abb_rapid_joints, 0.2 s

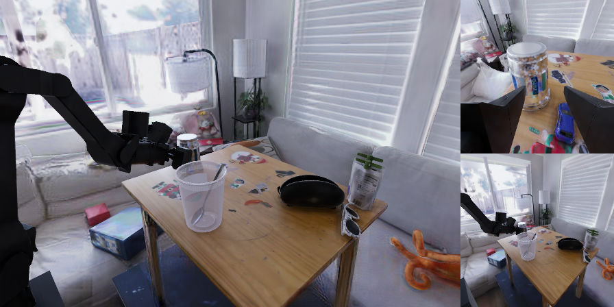R joints 25 106 46 39 9 5, 456 179 95, 90 24 -36, 25 -97 -3, 50. Camera 60 -449 402, 64 66 -39, 71 -70 -1
MoveAbsJ [24.5,105.6,45.9,38.6,8.7,5.5], vmax, fine, tool0;
g_MoveTo 49.7;

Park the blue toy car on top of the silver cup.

MoveAbsJ [24.5,105.7,46.4,37.5,9.0,5.9], vmax, fine, tool0;
g_MoveTo 49.6;
